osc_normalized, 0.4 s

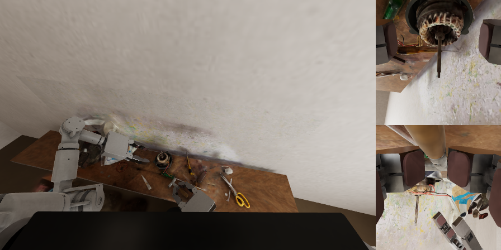R 328 74 60, 63 61 -48, -69 72 0, 22. L 510 300 170, 14 -62 -77, 98 21 0, 102. Base. Camera 62 1 960, 69 0 -73, 0 -100 0

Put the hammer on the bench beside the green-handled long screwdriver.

[0.046, 0.443, -0.097, 0.008, -0.006, 0.178, 0.58, 0.000, 0.000, 0.000, 0.000, 0.000, 0.000, -0.99, 0.000, 0.000, 0.001]
